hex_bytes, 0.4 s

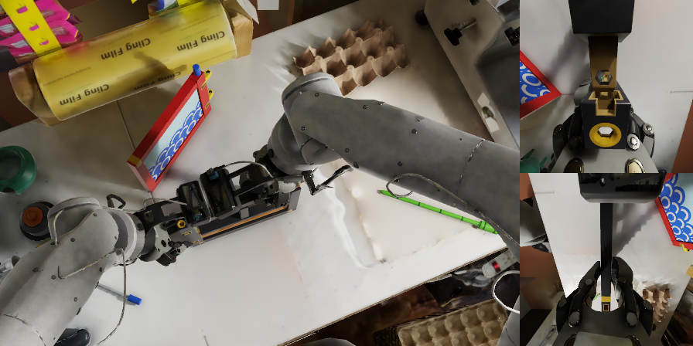R -4 892 250, -33 93 -15, -37 2 93, 19. L -136 996 197, 46 87 18, 36 0 -93, 19. Camera 1063, 0 95 30, 100 0 0

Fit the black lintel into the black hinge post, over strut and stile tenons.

8007FA7DE8018037FFF578158088027FF810803F6E
